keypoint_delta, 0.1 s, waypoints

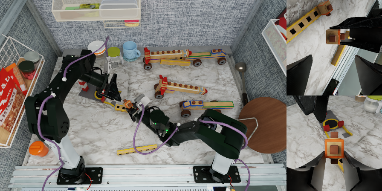R -79 730 401, -72 2 69, 70 0 72, 32. L -141 678 423, 78 63 -5, 52 -68 -51, 80. Camera 859, -2 84 54, 100 2 0

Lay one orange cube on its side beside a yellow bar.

R494490501523491522479491477 L502497499503492493501502495
